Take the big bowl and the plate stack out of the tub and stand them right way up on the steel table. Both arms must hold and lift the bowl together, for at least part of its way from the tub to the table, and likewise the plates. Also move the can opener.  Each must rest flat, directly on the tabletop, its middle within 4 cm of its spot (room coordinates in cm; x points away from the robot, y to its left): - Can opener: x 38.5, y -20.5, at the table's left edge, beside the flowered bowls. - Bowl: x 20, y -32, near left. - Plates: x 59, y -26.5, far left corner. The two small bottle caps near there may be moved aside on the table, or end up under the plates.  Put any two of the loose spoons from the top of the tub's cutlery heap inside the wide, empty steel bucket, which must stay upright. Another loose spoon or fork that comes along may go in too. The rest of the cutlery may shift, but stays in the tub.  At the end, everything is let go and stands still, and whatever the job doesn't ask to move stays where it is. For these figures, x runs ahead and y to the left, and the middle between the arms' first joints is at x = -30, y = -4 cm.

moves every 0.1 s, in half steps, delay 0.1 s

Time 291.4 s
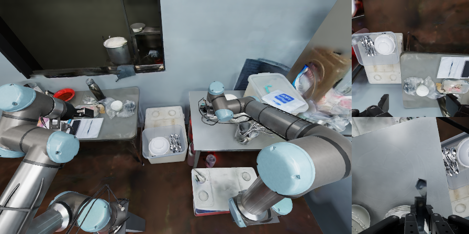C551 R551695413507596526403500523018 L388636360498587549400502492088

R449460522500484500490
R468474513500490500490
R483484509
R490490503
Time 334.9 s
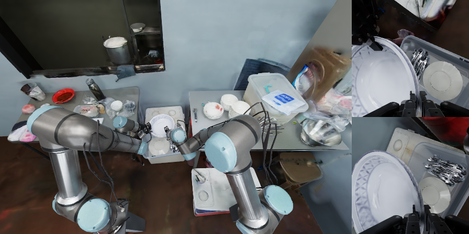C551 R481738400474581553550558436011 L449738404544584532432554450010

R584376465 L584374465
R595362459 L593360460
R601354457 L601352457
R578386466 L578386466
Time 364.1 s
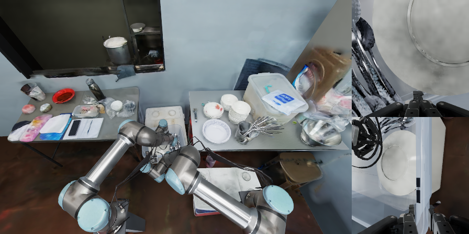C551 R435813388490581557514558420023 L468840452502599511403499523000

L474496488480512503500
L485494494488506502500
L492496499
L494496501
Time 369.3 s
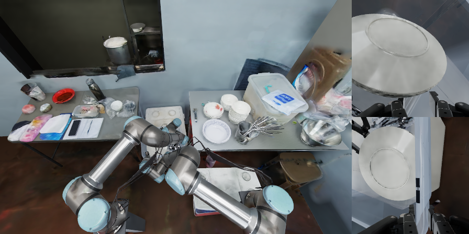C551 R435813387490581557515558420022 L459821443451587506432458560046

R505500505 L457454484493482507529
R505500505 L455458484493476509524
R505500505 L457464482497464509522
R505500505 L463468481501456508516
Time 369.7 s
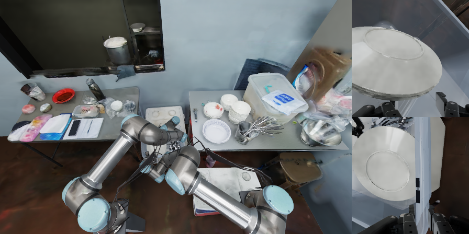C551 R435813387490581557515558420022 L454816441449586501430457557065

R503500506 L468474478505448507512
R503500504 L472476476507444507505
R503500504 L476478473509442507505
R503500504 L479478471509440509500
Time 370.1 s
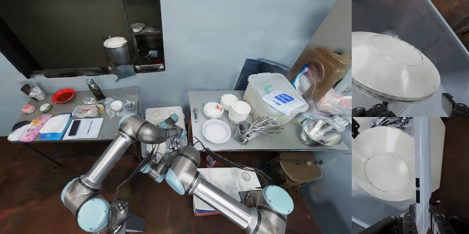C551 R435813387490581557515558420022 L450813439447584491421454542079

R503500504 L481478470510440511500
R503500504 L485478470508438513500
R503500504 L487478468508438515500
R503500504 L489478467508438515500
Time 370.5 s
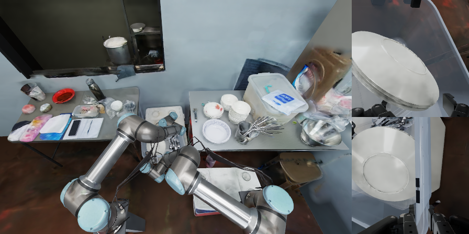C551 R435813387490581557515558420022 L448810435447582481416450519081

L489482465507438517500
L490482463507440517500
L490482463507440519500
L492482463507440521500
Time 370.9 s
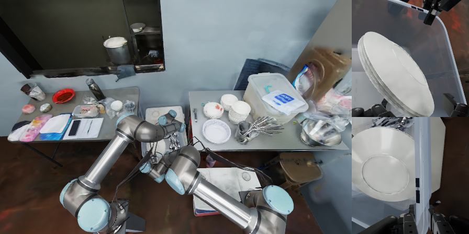C551 R435813387490581557514558420022 L447807431448579468418443493081

L497482466507438521500
L501482467508438523500
L506488475505446519484
L509492480505456518484
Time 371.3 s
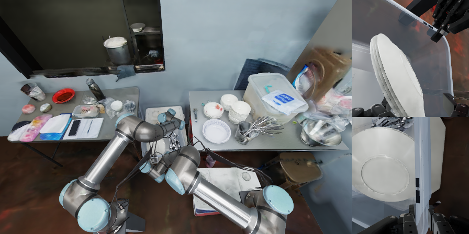C551 R435813387490581557514558420022 L447805427450576459426438474081

L510496486504466514484
L511498492504472512490
L509500493503476510490
L507500495503480508500
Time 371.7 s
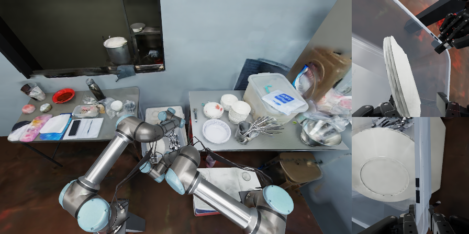C551 R435813388490581557514558420022 L448804426452574453435434462065

L508500497503480508482
L508502497503480508482
L508502497503480508483
L508502497503480510490
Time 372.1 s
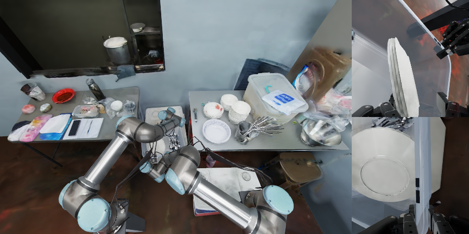C551 R435813388490581557514558420022 L449803425454573450440433456061

L506504497501478510491
L506504497501480510500
L506504499503476510483
L506504499504474512483
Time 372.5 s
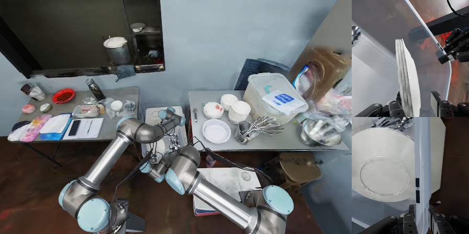C551 R435813388490581557514558420022 L450803425456572446447431451047

L506504499504472512482
L506504499504472512490
L504504497503478510460
L502506498503484506470
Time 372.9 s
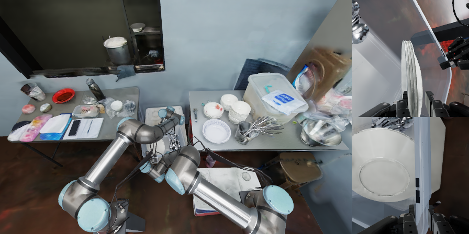C551 R435813388490581557514558420022 L451803425459571443456430445030

L502504498503492504470
L500504498500496502470
L500504498500498502479
L500504500500498502479
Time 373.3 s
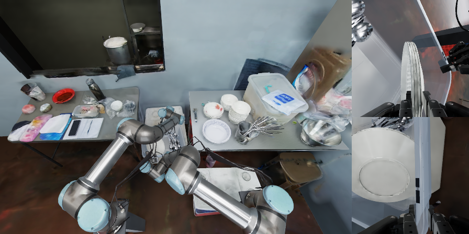C551 R435813387490581557514558420022 L451803425460571442459429442021

L498504500500498502479
L498504500
L498504500
L498504498
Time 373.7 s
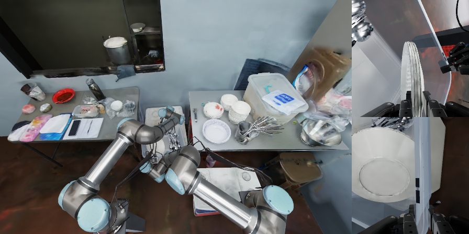C551 R435813387490581557514558420022 L451803425460571441460429442021

L498504498
L498504498
L498504498
L498504498
L498504498
L498504498
L498504498
L498504498
L498504498
L498492498
L498482498
R500500500500500500539 L498472498502500498490
R500500500500500500539 L498462500
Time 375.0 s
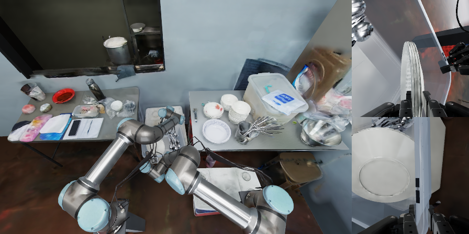C551 R435813387490581557514558420022 L451803425460570441461429442020

R500500500500500500539 L500456502
R500500500500500500539 L501452504504500497481
R500498498500500500534 L502452502502500498482
R499496496500500500517 L500450502502500498483
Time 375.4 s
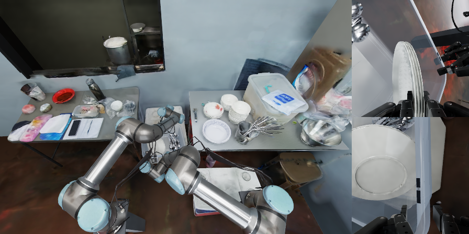C551 R435813388490581558514559420052 L451799425461571442460430441018

R502484486 L500450502505500495490
R502474475 L500448502509502495490
R504454461 L500444502517502489490
R507440452 L500438500522502487490
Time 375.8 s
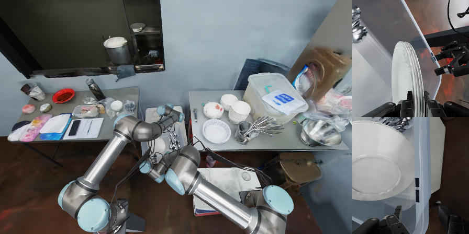C551 R435812386490581558514558420061 L451793425462573443459431440018

R509426454 L500432500528500482490
R514418459 L500426498529500479490
R520412469502500502500 L497424496533500475490
R527410478504498501500 L497422496532502473490
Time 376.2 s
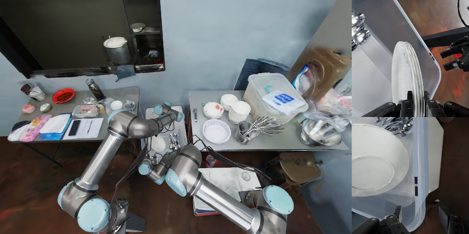C551 R437804381490581558514559420061 L451786425466580451455441433018

R536408484509498503500 L497420494534504471490
R543406488511496504500 L497420494536504470490
R551406492513496504500 L497420494536504468490
R558406493515494506500 L497420492536504468490
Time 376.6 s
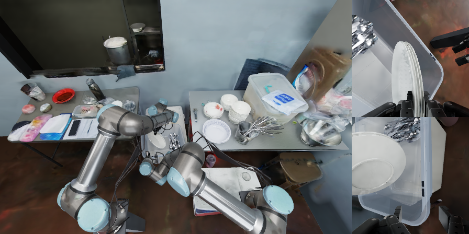C551 R440793379489579560514561422061 L451777424476590463448456427018

R566406496517494506500 L495420493538506468490
R571404500519492505500 L495418491537506466490
R573404501521492505500 L495418491539506466490
R575402503523492507500 L495418491539506466490
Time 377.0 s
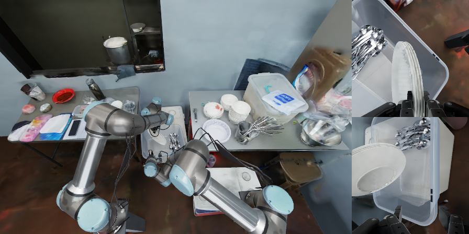C551 R448782378485575565515566427061 L450768423488597478442475422018

R575402503523492507500 L494418489539506466490
R573402503523492507500 L494418489539506464490
R569400504523492507500 L494418487541506464490
R563400505523490507500 L494418487541506464490
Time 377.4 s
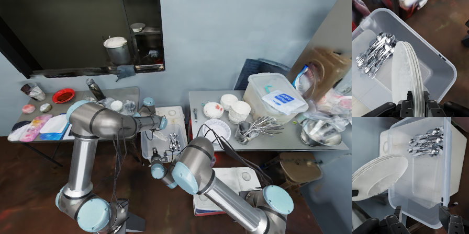C551 R456770379481568571515574434061 L450759422502600494438496421018

R557400504521492507500 L492416485543506463490
R551398504521492507500 L492416485543506461490
R543398506521492507500 L491416483545506461490
R537396507521492507500 L491416483545508461490
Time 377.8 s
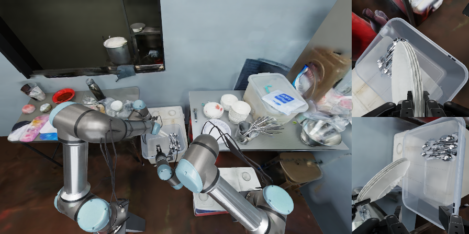C551 R463758379476560576515580442061 L449750420517598510438519424018

R534396509521492505500 L491414481547508461490
R530396512519492505500 L491414479546508459490
R528394514519492505500 L489412479546508459490
R527394516519492505500 L489412477548506458490
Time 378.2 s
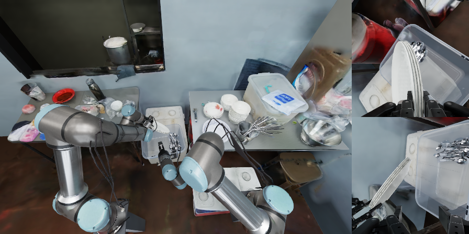C551 R467745380472553580515585449061 L448740418533590527441542431018

R525392520519492507500 L488412475548506456490
R524392523521492507500 L488412475550506456490
R520392525521492507500 L488412473550508456490
R518394526521492505500 L486416472550508456490
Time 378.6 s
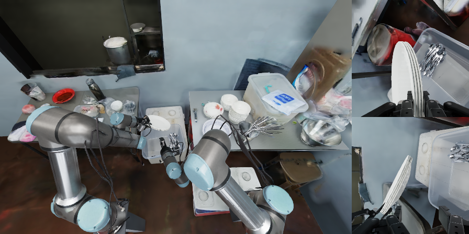C551 R470733383468545583514589457061 L446730416549576543449565443018

R516394528519492505500 L486418472550508458490
R514396528519494505500 L485418470550508458490
R512398528519494505500 L485422470548508458490
R508402529519494505500 L485424470546506459490
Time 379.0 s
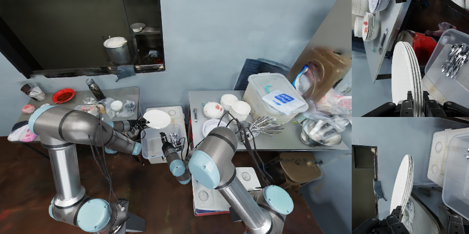C551 R472720386464537586513593465061 L445721413563556555461583460018

R506414525517494506500 L488434472541506464490
R505428521513494504500 L488444473536506468490
R504450516509496503500 L491460481525504478490
R503468510506498501500 L494474487516502487490
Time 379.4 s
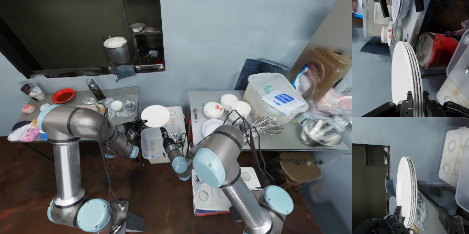C551 R473709389461530587512595472061 L443713410571535561475594476017

R501482506 L497484492509502493490
R500492502 L499490496506500497490
R500496502 L500494498
L500494498
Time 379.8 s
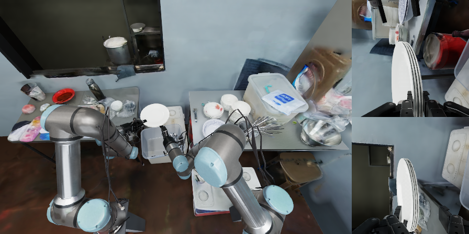C551 R473707390461529587512596474061 L443711409573529562478596481017

L500496498
hold
hold
hold
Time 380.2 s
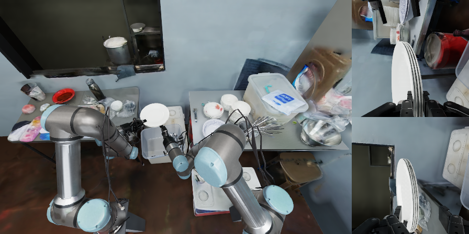C551 R473706390461528588512596474061 L442710409573528562479596482017

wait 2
R484508531502500498500
R457522591507500493500
R443530622509500491500
R451530608507500491500
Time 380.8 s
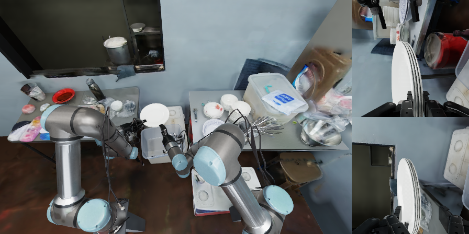C551 R471707394461528588512596475061 L442710409573528562479596481017

R465522578505500493500
R480516543
R491510522
R495508509
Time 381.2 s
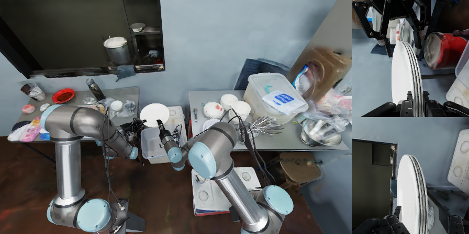C551 R466709405462526589515596478061 L443710409573528562478596481017

R499506504
R498506500
hold
hold
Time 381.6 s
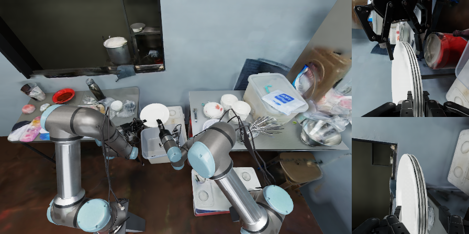C551 R466710406462526589516596478061 L443710409573528562478596481017

hold
hold
R500498498500498500460
R500498498500498500460
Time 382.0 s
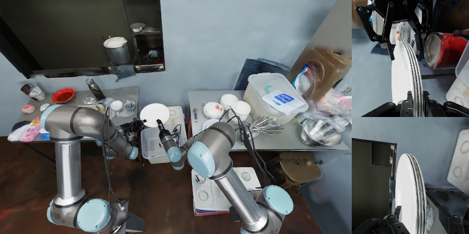C551 R466710406462526589516596478061 L443710409573528562478596481017

R500498498500498500460
hold
R502496502500500500460
R502496502500502500466
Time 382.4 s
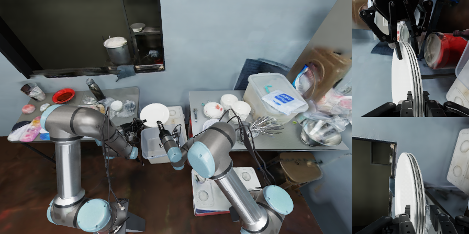C551 R465710405461527588516596478027 L443710409573528562478596482017

R502498502500502500479
R502500502500502500478
R500500502500500500482
R500500502500500500482
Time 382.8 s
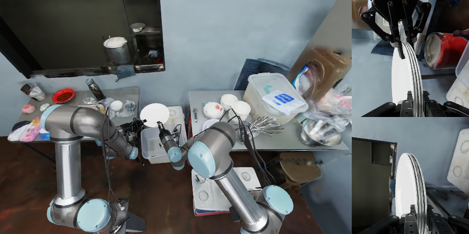C551 R466710405462527588516596478018 L443710409573528562478596482018

R500500502500500500482
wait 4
R507492507 L505492507
R512484512 L512484512
R526466524 L524466525
R536450535 L536450535
R550432549 L548432549
R559418558 L559418558
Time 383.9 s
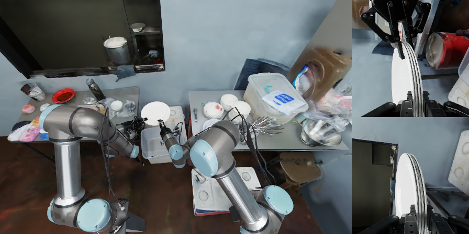C551 R468706408462527588516596478018 L445707411573528562478596482017

R566408565 L566408565
R569402569 L569400569
R566406565 L566406565
R560412560 L561412560
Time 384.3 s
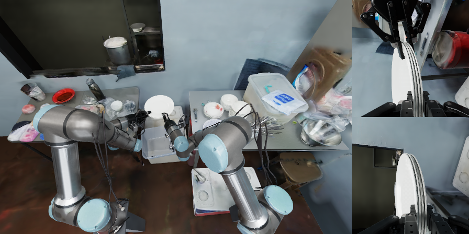C551 R476696416462527588516596478018 L452696419573528562478596482017

R548430547 L550430547
R538446537 L538446537
R524466525 L526466524
R514480514 L516480514
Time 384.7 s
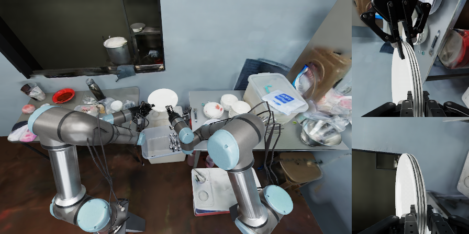C551 R482687422462527588516596478018 L459687425573528562478596482017

R507490507 L509490507
R503494504 L505494503
hold
hold
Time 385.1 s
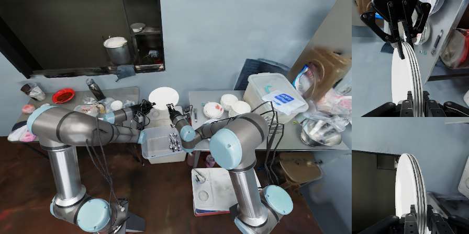C551 R483685423462527588516596478018 L460686426573528562478596482017

hold
hold
hold
hold
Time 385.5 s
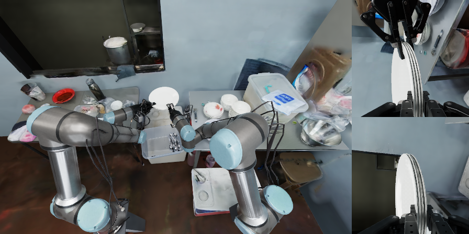C551 R483685423462527588516596478018 L460685426573528562478596481017

R500500498500500500540
R500500498500500500540
R500500498500500500540
R500500500500500500540
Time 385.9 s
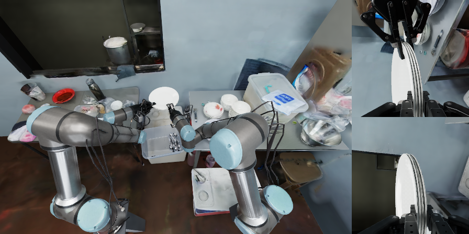C551 R483685423462527588516596478023 L460685426573529562478596481017

R500502500500500500540
R500502500500500500534
R500502500500500500518
R500502500500500500516
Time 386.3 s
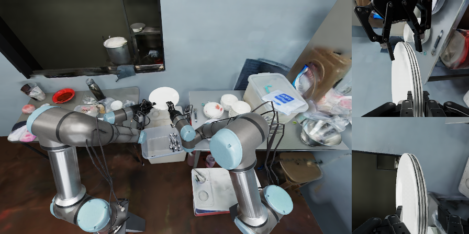C551 R483685423462527588516596478060 L460685426573529562478596481017

R500502500500500500513
hold
hold
hold
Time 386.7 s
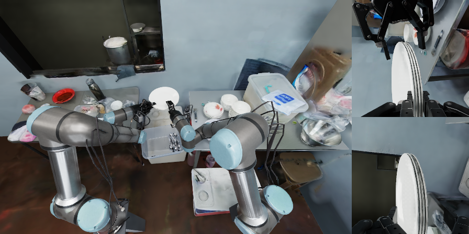C551 R483685423462526588516596478075 L460685426573528562478596482017

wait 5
R500494490
R503488481
R507478469
R512468458
R518462457
R522458458
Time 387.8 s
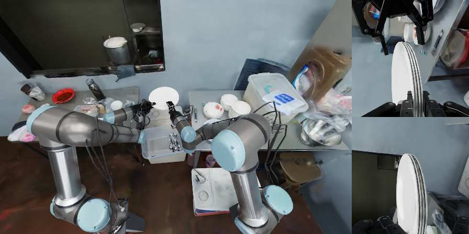C551 R484683420462527588516596478075 L460685426573528562478596482017

R527454464494500503500
R532454471491500505500
R539452476483498509494
R546452483475498512494
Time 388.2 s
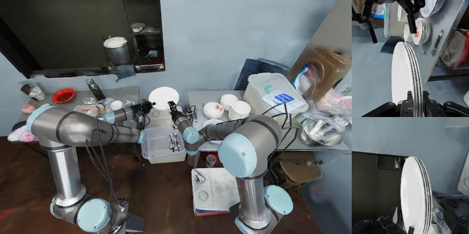C551 R487678416461528588515596476075 L460685426573528562478596481017

R553452486468496517492
R557452487461494520490
R559452489455494523493
R561452491449494526495
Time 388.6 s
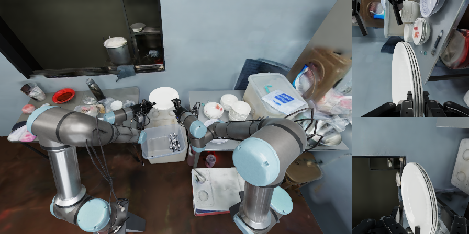C551 R493672414458536583510593465068 L460685426573528562478596481017

R563452491447494526500
R564452493445494526500
R560452493445494526500
R558452495445494526500
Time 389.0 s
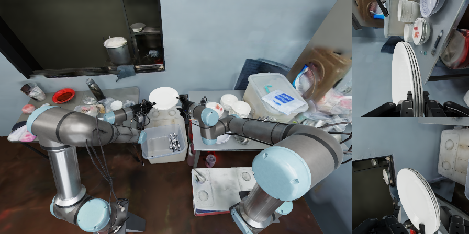C551 R500667413452548573502584446064 L460685426573528562478596481017

R553450500449494526495
R551450502451494525495
R548450507451494525493
R546450509451494525490
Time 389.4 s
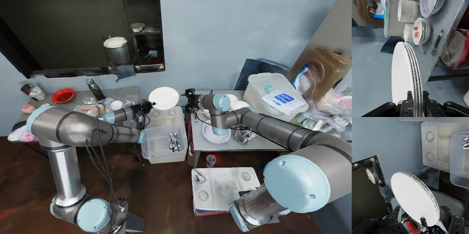C551 R507662413444558560496570429062 L460685426573528562478596481017

R544450514451494525494
R545450518451494525500
R544450522451494525494
R542450526451494525500
